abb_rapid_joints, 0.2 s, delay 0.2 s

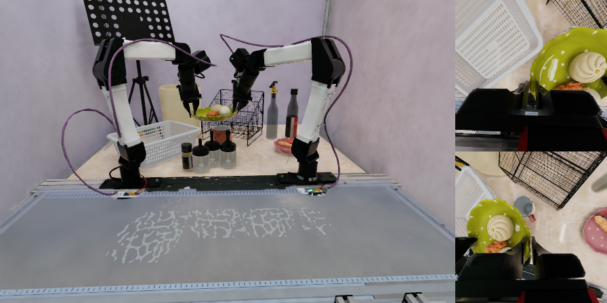R joints 44 78 71 -40 15 35, 277 -72 202, 63 28 -72, 14 -96 -24, 10. L joints -48 83 81 -66 -24 -56, 236 107 199, 53 2 -85, 19 -98 10, 12. Camera -816 3 429, 93 -3 -36, -4 -100 -1
T_ROB_R: MoveAbsJ [44.1,77.8,70.9,-40.3,14.8,35.5], vmax, fine, tool0;
T_ROB_R: g_MoveTo 10.5;
T_ROB_L: MoveAbsJ [-48.3,82.7,81.1,-66.4,-24.4,-56.2], vmax, fine, tool0;
T_ROB_L: g_MoveTo 12.0;

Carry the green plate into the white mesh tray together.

T_ROB_R: MoveAbsJ [48.7,88.5,82.0,-38.6,14.0,32.1], vmax, fine, tool0;
T_ROB_R: g_MoveTo 0.0;
T_ROB_L: MoveAbsJ [-39.1,73.0,75.1,-64.9,-23.3,-51.7], vmax, fine, tool0;
T_ROB_L: g_MoveTo 0.0;
